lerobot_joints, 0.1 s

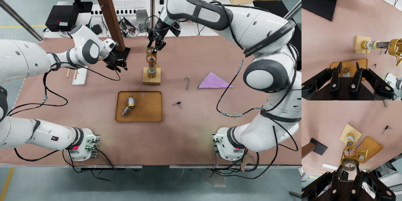R joints 24 33 19 -70 21 106 95, 509 19 348, -27 45 -85, -86 -51 0, 52. L joints -16 -3 -13 -136 -33 140 -5, 445 220 224, 0 -40 -91, 1 -91 40, 52. Camera -53 17 935, 35 1 -94, -1 -100 -1
{"right_j1.pos": 23.6, "right_j2.pos": 32.5, "right_j3.pos": 19.2, "right_j4.pos": -69.7, "right_j5.pos": 20.9, "right_j6.pos": 105.7, "right_j7.pos": 95.2, "right_grip.pos": 59, "left_j1.pos": -15.9, "left_j2.pos": -3.3, "left_j3.pos": -12.9, "left_j4.pos": -135.7, "left_j5.pos": -32.6, "left_j6.pos": 140.1, "left_j7.pos": -5.2, "left_grip.pos": 59}

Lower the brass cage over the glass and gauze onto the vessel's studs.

{"right_j1.pos": 24.3, "right_j2.pos": 33.4, "right_j3.pos": 18.5, "right_j4.pos": -68.5, "right_j5.pos": 19.8, "right_j6.pos": 106.2, "right_j7.pos": 96.7, "right_grip.pos": 13, "left_j1.pos": -15.9, "left_j2.pos": -3.3, "left_j3.pos": -12.9, "left_j4.pos": -135.7, "left_j5.pos": -32.6, "left_j6.pos": 140.1, "left_j7.pos": -5.2, "left_grip.pos": 59}
